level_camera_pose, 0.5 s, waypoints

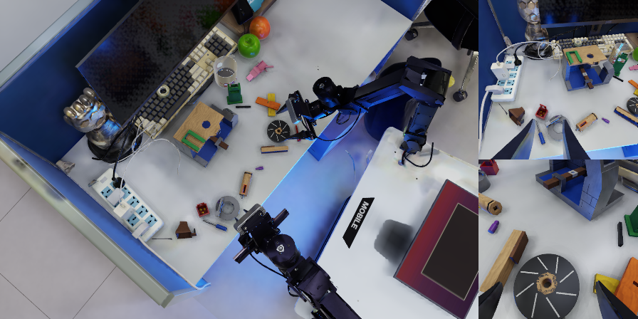R 147 1285 478, -83 51 -25, -29 -1 96, 87. L 7 1042 145, -61 45 65, 73 0 68, 26. Camera 1332, 0 96 27, 100 0 0
R537821369417551475471499596087 L502760286439545565573500568026

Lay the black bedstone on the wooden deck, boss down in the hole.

R543824372422550464458500591088 L502760286439545565573500568027
